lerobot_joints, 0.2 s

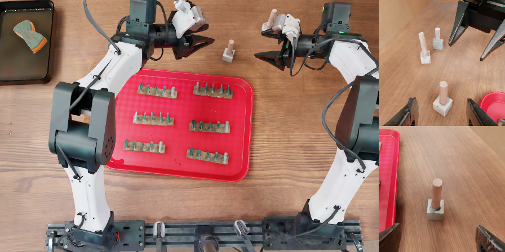R joints -7 122 85 -25 -60 -64, 476 -175 116, 35 83 -44, 93 -36 8, 64. L joints -15 123 89 -3 54 31, 484 -20 159, 24 -90 -35, -96 -26 2, 42. Camera 20 34 891, 29 -1 -96, -3 -100 0
{"right_j1.pos": -7.4, "right_j2.pos": 122.3, "right_j3.pos": 84.8, "right_j4.pos": -25.4, "right_j5.pos": -60.4, "right_j6.pos": -64.5, "right_grip.pos": 67, "left_j1.pos": -14.9, "left_j2.pos": 123.4, "left_j3.pos": 89.1, "left_j4.pos": -3.1, "left_j5.pos": 53.9, "left_j6.pos": 31.2, "left_grip.pos": 44}

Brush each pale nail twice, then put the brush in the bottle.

{"right_j1.pos": -7.4, "right_j2.pos": 122.3, "right_j3.pos": 84.8, "right_j4.pos": -25.4, "right_j5.pos": -60.4, "right_j6.pos": -64.5, "right_grip.pos": 68, "left_j1.pos": -13.9, "left_j2.pos": 120.9, "left_j3.pos": 91.5, "left_j4.pos": -5.2, "left_j5.pos": 54.2, "left_j6.pos": 32.2, "left_grip.pos": 45}
